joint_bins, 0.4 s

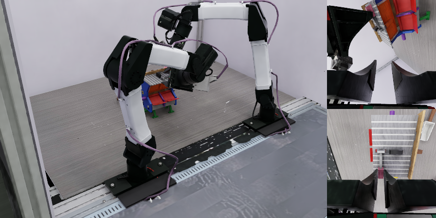R joints 37 104 99 -66 -22 -45, 285 -36 182, 2 49 -87, 100 -6 -1, 12. L joints -79 79 56 -32 -54 61, 207 47 210, 85 -19 -48, -37 43 -82, 35. Camera -726 720 745, 71 -50 -50, -58 -82 0

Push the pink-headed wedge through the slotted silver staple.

134 135 137 128 130 131 0 128 128 128 128 128 128 101
